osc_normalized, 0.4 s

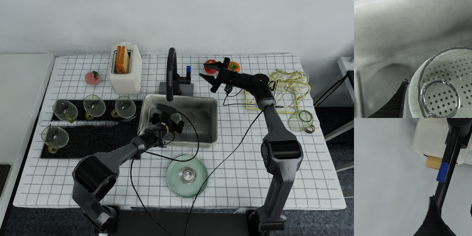R 542 -82 252, 48 84 -25, -86 41 -29, 38. L 405 56 76, 64 -22 -74, -32 -95 0, 89. Camera 9 -1 937, 42 3 -91, 3 -100 -2

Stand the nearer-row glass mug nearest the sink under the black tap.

[0.014, 0.023, -0.012, 0.000, -0.005, -0.001, 0.24, -0.025, -0.003, 0.021, 0.000, 0.000, 0.000, -1.00]
